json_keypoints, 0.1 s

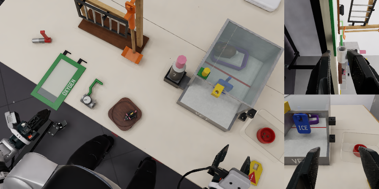R 280 -239 152, 98 0 -20, 0 -100 0, 55. L 106 301 9, 98 -15 -10, 9 -8 99, 23. Camera 145 -36 849, 20 12 -97, 52 -85 0
{"right": {"points": [162.6, -238.4, 176.3, 280.3, -201.7, 152.2, 280.1, -276.3, 152.5]}, "left": {"points": [-11.8, 319.1, 21.3, 108.0, 299.1, 30.8, 104.3, 302.4, -11.9]}}

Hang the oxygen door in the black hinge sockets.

{"right": {"points": [162.8, -240.2, 176.0, 280.7, -203.9, 151.3, 279.8, -279.6, 151.7]}, "left": {"points": [-20.1, 321.1, 6.5, 98.9, 301.8, 24.9, 97.7, 302.5, -19.1]}}
